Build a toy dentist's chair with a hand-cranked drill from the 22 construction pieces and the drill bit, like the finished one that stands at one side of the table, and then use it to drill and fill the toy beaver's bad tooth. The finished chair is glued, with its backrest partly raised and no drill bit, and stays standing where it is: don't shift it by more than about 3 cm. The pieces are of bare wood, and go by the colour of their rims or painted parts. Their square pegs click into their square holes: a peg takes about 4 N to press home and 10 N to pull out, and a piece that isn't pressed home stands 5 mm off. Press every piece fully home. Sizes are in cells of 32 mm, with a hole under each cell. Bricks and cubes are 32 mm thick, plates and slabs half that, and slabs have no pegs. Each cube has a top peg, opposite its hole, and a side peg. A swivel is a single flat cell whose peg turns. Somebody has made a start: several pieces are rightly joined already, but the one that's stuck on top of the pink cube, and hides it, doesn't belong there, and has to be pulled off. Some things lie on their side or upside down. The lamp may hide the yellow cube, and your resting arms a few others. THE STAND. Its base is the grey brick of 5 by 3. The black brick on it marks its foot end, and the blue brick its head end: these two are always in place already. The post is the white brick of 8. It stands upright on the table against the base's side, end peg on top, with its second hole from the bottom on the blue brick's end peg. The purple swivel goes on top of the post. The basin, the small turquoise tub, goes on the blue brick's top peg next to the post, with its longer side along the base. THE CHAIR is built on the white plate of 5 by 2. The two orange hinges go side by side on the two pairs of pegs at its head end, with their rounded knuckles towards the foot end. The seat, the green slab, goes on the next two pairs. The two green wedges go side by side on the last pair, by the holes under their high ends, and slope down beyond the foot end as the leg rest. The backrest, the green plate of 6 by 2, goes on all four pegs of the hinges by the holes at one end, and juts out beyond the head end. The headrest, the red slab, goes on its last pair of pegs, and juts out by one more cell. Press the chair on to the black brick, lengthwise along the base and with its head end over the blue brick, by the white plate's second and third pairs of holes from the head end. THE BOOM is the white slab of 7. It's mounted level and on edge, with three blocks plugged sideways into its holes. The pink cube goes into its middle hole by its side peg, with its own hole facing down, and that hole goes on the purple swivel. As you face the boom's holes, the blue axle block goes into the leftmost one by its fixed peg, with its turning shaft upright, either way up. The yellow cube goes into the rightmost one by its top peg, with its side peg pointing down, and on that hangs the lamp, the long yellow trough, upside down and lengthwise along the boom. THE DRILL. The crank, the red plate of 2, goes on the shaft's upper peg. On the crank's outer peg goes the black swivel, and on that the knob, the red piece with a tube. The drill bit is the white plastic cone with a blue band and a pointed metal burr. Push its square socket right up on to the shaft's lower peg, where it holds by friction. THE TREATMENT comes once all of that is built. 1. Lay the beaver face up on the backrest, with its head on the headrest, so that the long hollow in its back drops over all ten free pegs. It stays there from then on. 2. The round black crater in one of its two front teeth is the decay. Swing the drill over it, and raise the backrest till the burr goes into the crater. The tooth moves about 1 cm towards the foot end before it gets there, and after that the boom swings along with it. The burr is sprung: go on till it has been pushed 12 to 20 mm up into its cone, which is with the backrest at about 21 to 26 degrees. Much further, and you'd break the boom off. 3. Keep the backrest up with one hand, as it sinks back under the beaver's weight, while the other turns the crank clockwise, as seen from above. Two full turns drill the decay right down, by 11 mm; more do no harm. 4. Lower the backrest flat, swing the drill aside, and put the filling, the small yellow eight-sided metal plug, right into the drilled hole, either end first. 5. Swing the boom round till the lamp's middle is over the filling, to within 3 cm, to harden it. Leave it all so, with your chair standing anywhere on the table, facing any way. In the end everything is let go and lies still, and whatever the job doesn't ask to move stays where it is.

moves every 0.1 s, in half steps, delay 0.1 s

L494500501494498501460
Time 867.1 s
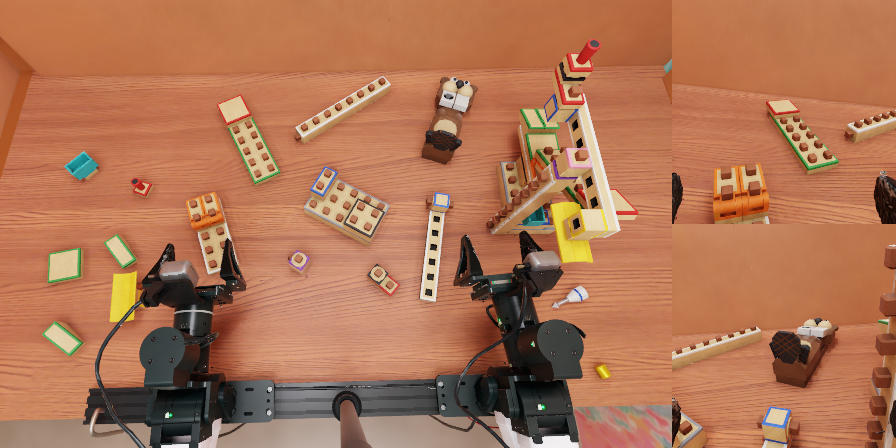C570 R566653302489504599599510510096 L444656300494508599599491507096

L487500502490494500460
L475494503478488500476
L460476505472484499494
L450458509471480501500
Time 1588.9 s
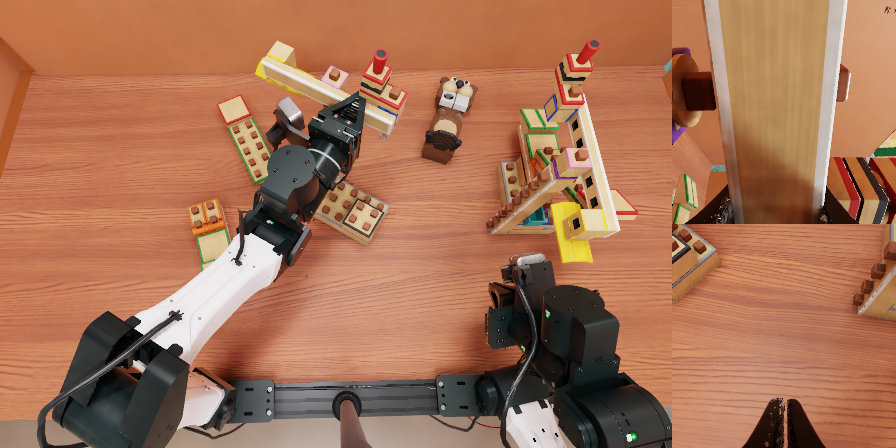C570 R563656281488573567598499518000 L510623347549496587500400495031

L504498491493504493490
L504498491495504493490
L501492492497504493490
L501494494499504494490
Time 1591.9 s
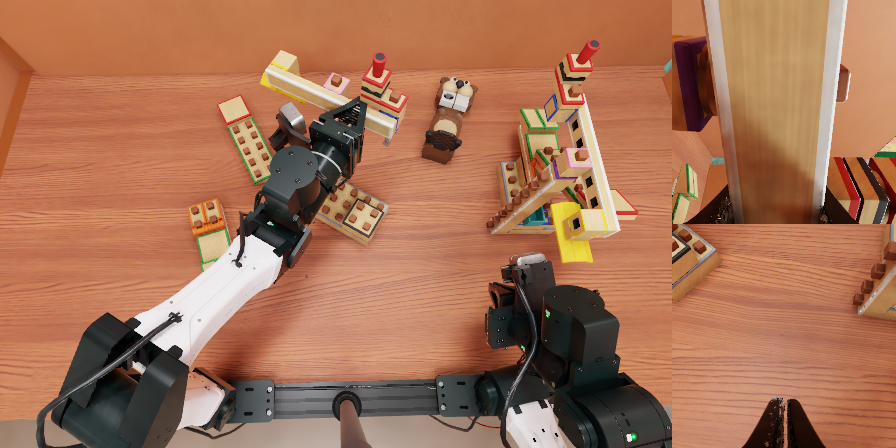C570 R563656281488573567598499518000 L511625346550499586497400500031

L500504502
L500504502
L500504502
L500504502
L500504502
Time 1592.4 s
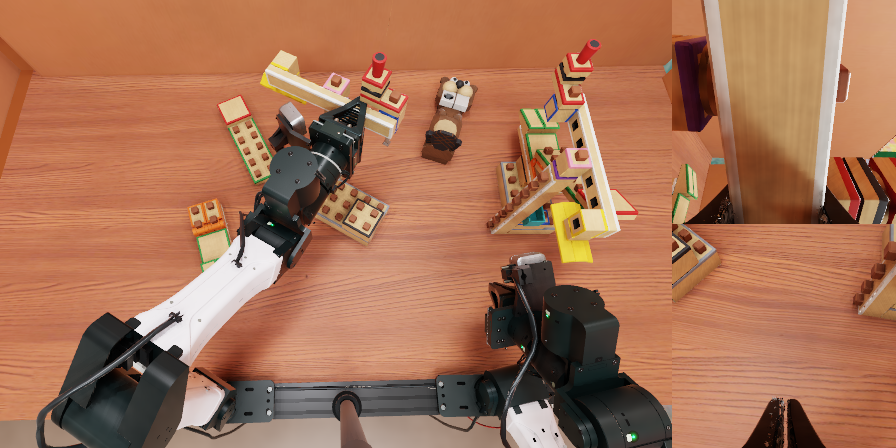C570 R563656281488573567598499518000 L511625346550498586496400500031

L500504502
L500504502
L500504502
L500504502
L500504502
L500514502497500504490
L500526502495500505490
L500536502493500505490
L500542502491500506490
L500552502488500508490
L500562500486498508490
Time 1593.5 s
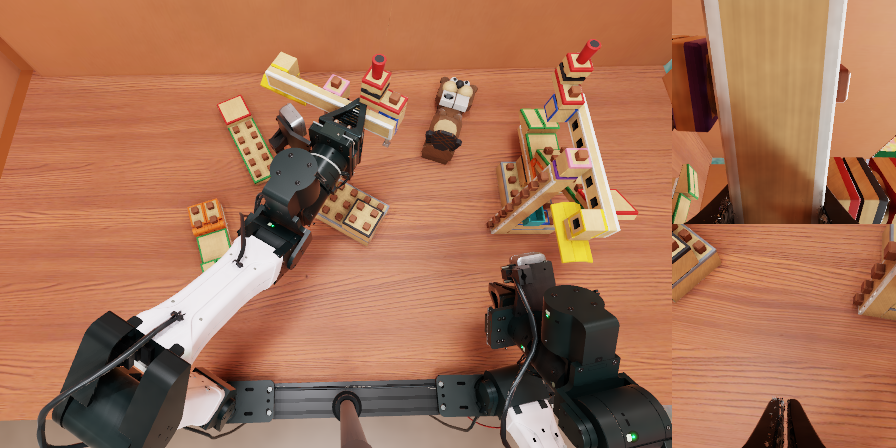C570 R563656281488573567598499518000 L510625346550498586496400500031

L500572500484498509490
L500582502480498510490
L502590502477498512490
L502598502475498512490
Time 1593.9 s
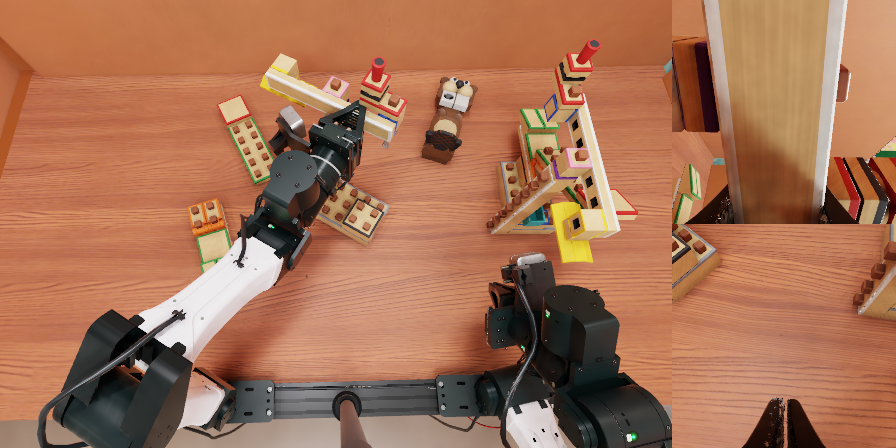C570 R563656281488573567598499518000 L510626346550498586497400500031

L502604500475498512490
L500614500471498511490
L500614500470498511490
L502620500467498512490
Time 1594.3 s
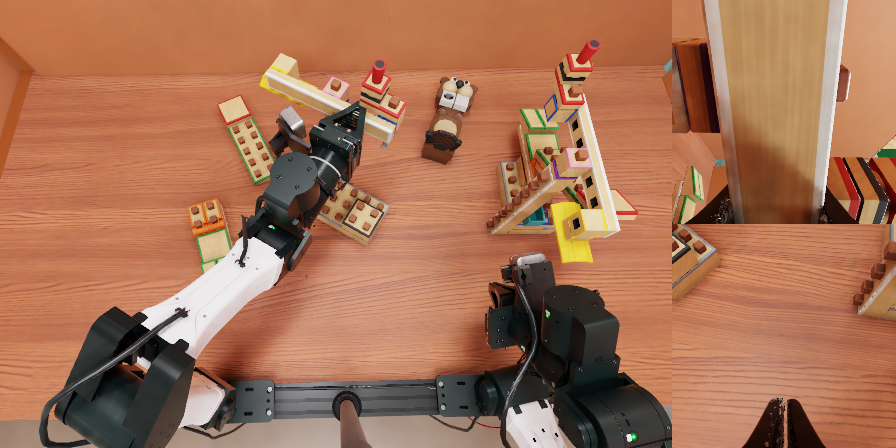C570 R563656281488573567598499518000 L510627346550497586498400498031

L502626500467498512490
L502630500465498512490
L502632498465498514490
L500628498460498509490
